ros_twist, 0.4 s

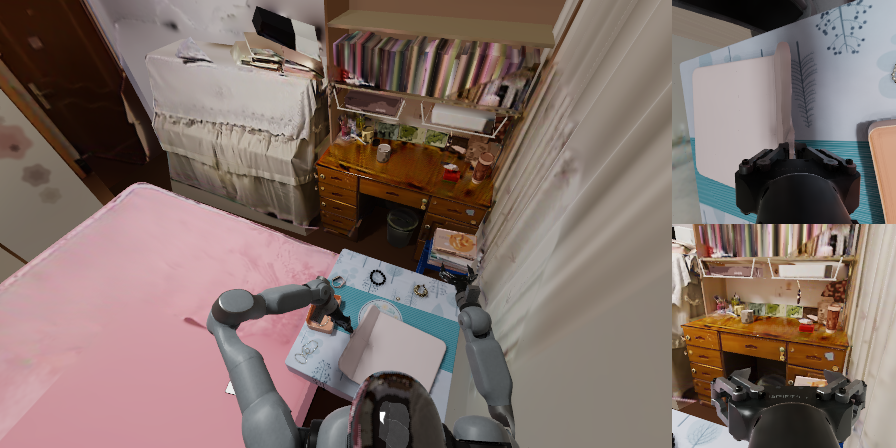R 654 -394 281, 97 -9 -24, -9 -100 0, 102. L 424 50 95, -19 -45 -87, 41 77 -49, 9. Camera -46 66 1332, 66 4 -75, 2 -100 -3

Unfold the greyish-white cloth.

right_twist: {linear: {x: 0.000, y: 0.000, z: 0.000}, angular: {x: 0.00, y: 0.00, z: 0.00}}
right_gripper: {position: 0.102}
left_twist: {linear: {x: 0.023, y: 0.046, z: -0.119}, angular: {x: -0.08, y: -0.09, z: -0.05}}
left_gripper: {position: 0.025}
